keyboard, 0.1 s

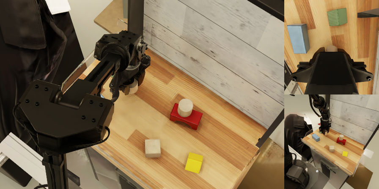R -23 804 386, -1 100 -1, 74 2 67, 28. Camera 849, 0 91 41, 100 0 0

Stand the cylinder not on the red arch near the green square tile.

> a3 f4 w3 x28
